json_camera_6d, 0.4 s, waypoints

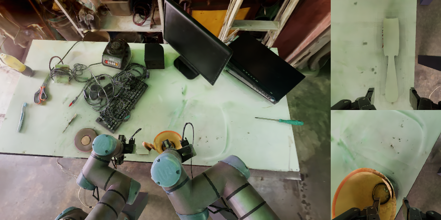R 36 191 721, 11 12 99, 41 90 -16, 40. L -220 218 884, 0 31 95, -5 95 -31, 59. Camera 948, -3 -31 -95
{"right": {"position": [0.036, 0.191, 0.721], "rotation": [0.904, -0.426, -0.046, 0.414, 0.896, -0.158], "gripper": 0.040}, "left": {"position": [-0.220, 0.218, 0.884], "rotation": [0.999, 0.048, -0.012, -0.050, 0.950, -0.308], "gripper": 0.059}}

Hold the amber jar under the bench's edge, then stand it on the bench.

{"right": {"position": [0.032, 0.185, 0.685], "rotation": [0.904, -0.426, -0.047, 0.414, 0.897, -0.156], "gripper": 0.080}, "left": {"position": [-0.221, 0.207, 0.850], "rotation": [0.999, 0.048, -0.011, -0.050, 0.952, -0.303], "gripper": 0.088}}
